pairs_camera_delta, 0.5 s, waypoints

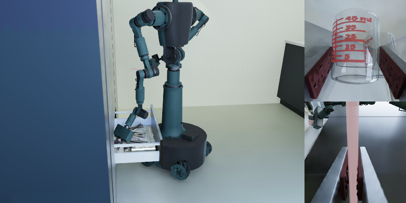R -42 -257 2234, -32 32 -89, 1 -94 -35, 5. L -244 304 1795, -48 87 -15, 68 25 -69, 42. Base. Camera 943, 0 -94 -34

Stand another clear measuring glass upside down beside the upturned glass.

R: position x=+0 y=+0 z=+0 rotation rx=+0.1 ry=+0.0 rz=-0.1 grip=-2 | L: position x=+0 y=-1 z=+2 rotation rx=+0.3 ry=+0.0 rz=+0.0 grip=-7 | base forward=+0 left=+0 turn_left=+0.0
